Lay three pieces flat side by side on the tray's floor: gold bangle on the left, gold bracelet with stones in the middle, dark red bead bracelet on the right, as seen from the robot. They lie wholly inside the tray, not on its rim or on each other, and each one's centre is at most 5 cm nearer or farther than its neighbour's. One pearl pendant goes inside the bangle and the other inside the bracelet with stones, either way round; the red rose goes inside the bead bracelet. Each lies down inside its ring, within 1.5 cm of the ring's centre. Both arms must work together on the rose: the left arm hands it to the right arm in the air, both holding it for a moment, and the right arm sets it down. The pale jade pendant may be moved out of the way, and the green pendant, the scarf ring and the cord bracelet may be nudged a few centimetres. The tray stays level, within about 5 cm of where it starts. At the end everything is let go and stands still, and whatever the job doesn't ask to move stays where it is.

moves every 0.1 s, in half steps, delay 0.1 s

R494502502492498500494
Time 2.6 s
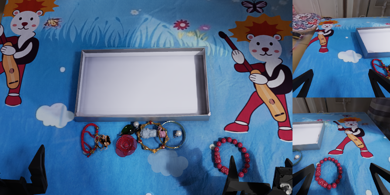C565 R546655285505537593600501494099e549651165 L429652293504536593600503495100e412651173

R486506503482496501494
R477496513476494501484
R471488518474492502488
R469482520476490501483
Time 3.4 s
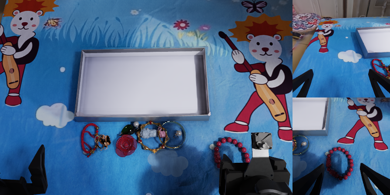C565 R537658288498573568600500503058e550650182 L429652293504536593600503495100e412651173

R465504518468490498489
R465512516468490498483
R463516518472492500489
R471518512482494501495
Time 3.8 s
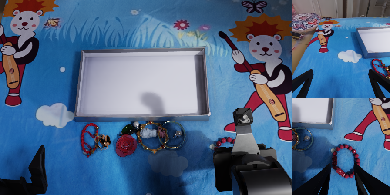C565 R533660290497587549600499509035e550649193 L429652293504536593600503495100e412651173

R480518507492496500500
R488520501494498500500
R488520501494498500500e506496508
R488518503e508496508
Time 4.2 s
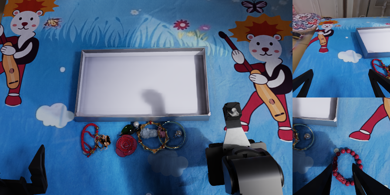C565 R530663291496589545600499510035e549648196 L429652293504536593600503495100e412651173

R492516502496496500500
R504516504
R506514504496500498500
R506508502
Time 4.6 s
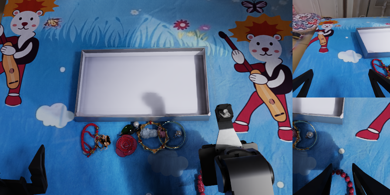C565 R528666291495590543599500511035e549648197 L429652293504536593600503495100e412651173

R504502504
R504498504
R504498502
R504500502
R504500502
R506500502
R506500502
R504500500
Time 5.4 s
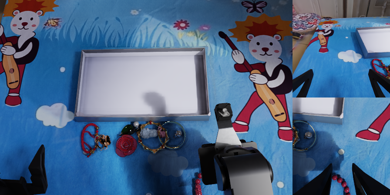C565 R529666291495590543599500511035e549648198 L429652293504536593600503495100e412651173

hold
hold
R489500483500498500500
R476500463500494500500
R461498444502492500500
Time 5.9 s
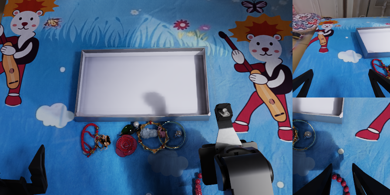C565 R527666290495590543599499513035e550648195 L429652293504536593600503495100e412651173

R456504430500494502500
R454500439500494504500
R459500452502494504500e490508463
R458504462502494504500e490506471
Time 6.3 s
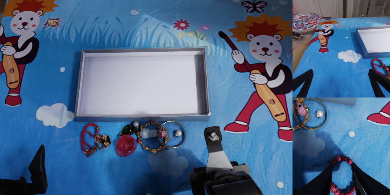C565 R523667280495591542599498516035e549650189 L429652293504536593600503495100e412651173

R468512466
R481508475
R487510485
R487512491
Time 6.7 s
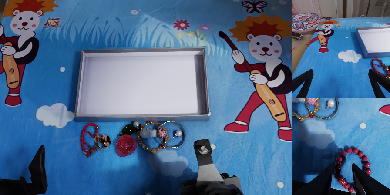C565 R520668276494590542598498519035e549650185 L429652293504536593600503495100e412651173

R487520491
R489520489
R489524489
R489524489e504500492
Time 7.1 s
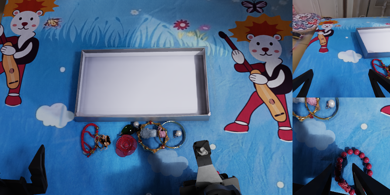C565 R519670276493590544598498519035e549651184 L429652293504536593600503495100e412651173

R489524487e504500492
R493518486
R501514488
R501512488
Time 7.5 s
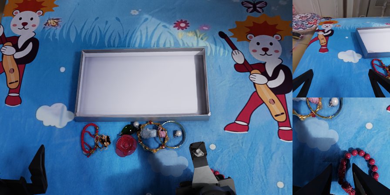C565 R518671276493590543598499519035e549651184 L429652293504536593600503495100e412651173

R499512490
R499512488
R500508492
R500504496
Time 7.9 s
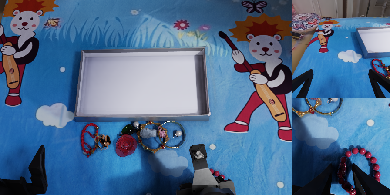C565 R518673275493590542598499519035e549651183 L429652293504536593600503495100e412651173

hold
hold
R500500500500500500472
R500500500498500500472
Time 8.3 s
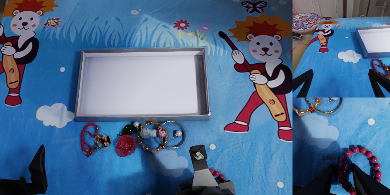C565 R518673275493590542598499519022e549651183 L429652293504536593600503495100e412651173

R500502500498500500485
R500500500
hold
hold
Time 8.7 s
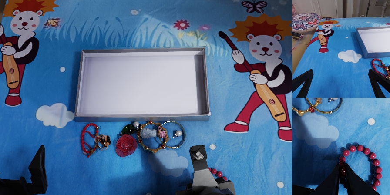C565 R518673275493590542598499519011e549651183 L429652293504536593600503495100e412651173

R500500500500500500504
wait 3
R500474500
R500450500
R497424512
R495402524510500501500
R485414553512498503500
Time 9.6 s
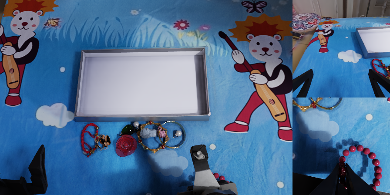C565 R518665273492592537599501517011e551649188 L429652293504536593600503495100e412651173

R482438571512492497500
R490464569508492494500
R486482567504494496500
R476494570502496500500
